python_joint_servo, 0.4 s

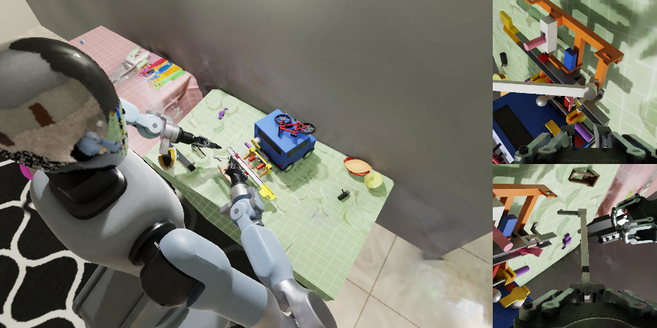R joints -31 43 -43 112 -88 -6 -9, 425 72 183, 57 76 -30, -39 57 72, 8. L joints -12 -18 92 -104 53 7 -12, 457 185 117, 60 -60 -53, 3 68 -74, 21. Camera -15 -393 1122, 41 36 -84, 67 -75 0
right.servo_j([-0.545, 0.748, -0.756, 1.961, -1.539, -0.105, -0.160])
right.gripper.move(0.008)
left.servo_j([-0.213, -0.322, 1.602, -1.821, 0.926, 0.131, -0.214])
left.gripper.move(0.021)

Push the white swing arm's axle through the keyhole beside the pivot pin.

right.servo_j([-0.480, 0.743, -0.808, 1.874, -1.766, -0.089, 0.029])
right.gripper.move(0.000)
left.gripper.move(0.020)
